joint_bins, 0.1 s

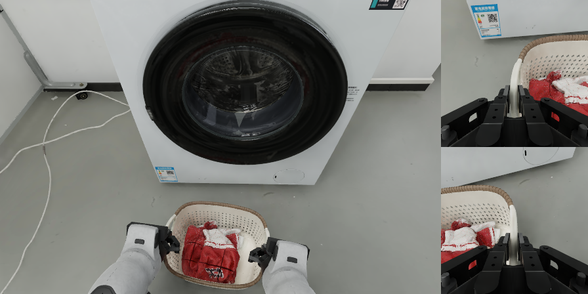R joints 13 60 -4 -62 -4 161 -18, 902 -91 167, 64 5 -77, -13 -97 -18, 10. L joints -1 68 -4 -48 -2 158 -38, 939 201 169, 67 -9 -74, -12 -99 1, 11. Camera 659 21 934, 62 3 -79, 3 -100 -2

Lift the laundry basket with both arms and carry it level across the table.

128 128 128 128 128 127 128 1 128 128 128 128 128 128 128 0
